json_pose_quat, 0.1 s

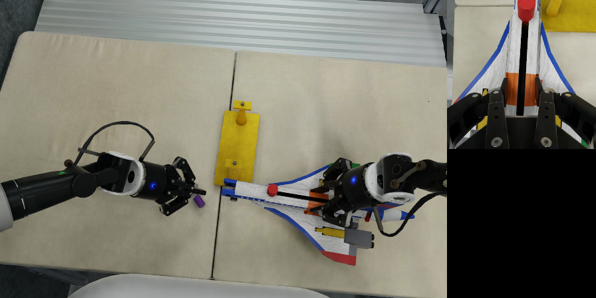R 359 -202 120, 2 46 -89, 100 -3 1, 37. L 377 47 66, 11 -72 -68, -89 24 -40, 0. Camera 98 -28 962, 39 3 -92, 8 -100 0
{"right": {"position": [0.359, -0.202, 0.120], "rotation": [0.163, -0.697, -0.677, -0.173], "gripper": 0.037}, "left": {"position": [0.377, 0.047, 0.066], "rotation": [0.164, 0.500, -0.769, 0.364], "gripper": 0.000}}

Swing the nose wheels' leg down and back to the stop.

{"right": {"rotation": [0.163, -0.697, -0.676, -0.173], "gripper": 0.000}, "left": {"position": [0.375, 0.044, 0.066], "rotation": [0.176, 0.552, -0.712, 0.397]}}
